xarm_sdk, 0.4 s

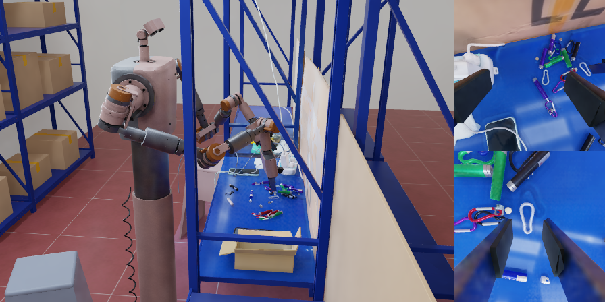R 531 10 55, 17 4 -98, 20 -98 0, 29. L 519 192 154, 55 -16 -82, -27 -96 1, 78. Camera 518 -1777 867, -10 93 -34, 99 10 0
right.set_servo_cartesian([531.0, 9.9, 54.9, 180.0, -10.2, 11.7])
right.set_gripper_position(320)
left.set_servo_cartesian([519.1, 192.2, 154.0, 179.4, -34.9, -15.1])
left.set_gripper_position(850)

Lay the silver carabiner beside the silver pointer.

right.set_servo_cartesian([521.1, 5.9, 49.7, 179.9, -6.3, 17.1])
right.set_gripper_position(312)
left.set_servo_cartesian([519.1, 192.1, 154.0, 179.4, -34.8, -15.2])
left.set_gripper_position(849)
